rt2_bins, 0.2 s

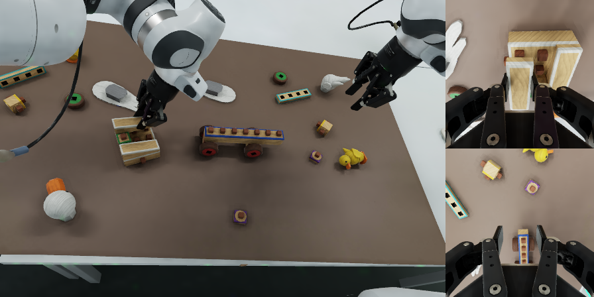R 481 -403 231, -1 18 -98, -100 0 1, 47. L 474 118 74, -20 45 -87, -93 -37 1, 31. Camera 8 11 714, 52 -15 -84, -2 -99 16

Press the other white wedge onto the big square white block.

0 128 128 128 128 128 128 117 127 128 127 128 128 128 255
